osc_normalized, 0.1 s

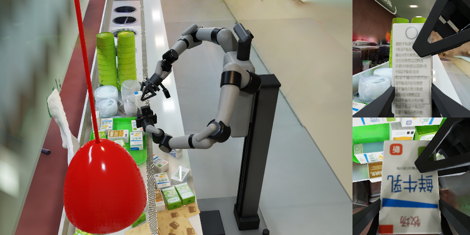R 469 -28 350, 67 27 -69, -16 96 23, 60. L 473 2 305, 22 -93 30, -98 -20 8, 35. Camera 464 1584 1324, -8 -82 -56, -99 10 0

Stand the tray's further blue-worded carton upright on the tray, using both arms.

[-0.005, 0.008, 0.000, -0.090, -0.058, 0.033, 0.57, 0.007, -0.010, -0.004, -0.086, -0.057, 0.033, 1.00]
